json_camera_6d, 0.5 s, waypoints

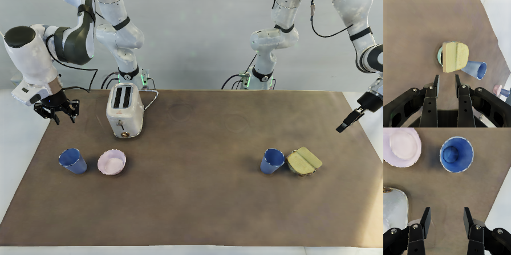R -468 -26 803, -13 59 80, -96 13 -25, 49. L 598 6 869, -54 74 41, -63 -2 -78, 30. Camera 891, 1 -58 -82
{"right": {"position": [-0.468, -0.026, 0.803], "rotation": [0.247, 0.801, -0.546, -0.961, 0.128, -0.246], "gripper": 0.049}, "left": {"position": [0.598, 0.006, 0.869], "rotation": [0.563, 0.677, -0.474, -0.630, -0.020, -0.777], "gripper": 0.030}}

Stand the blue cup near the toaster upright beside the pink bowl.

{"right": {"position": [-0.477, -0.051, 0.817], "rotation": [0.244, 0.792, -0.560, -0.962, 0.123, -0.246], "gripper": 0.048}, "left": {"position": [0.597, 0.006, 0.869], "rotation": [0.562, 0.678, -0.474, -0.630, -0.020, -0.777], "gripper": 0.030}}
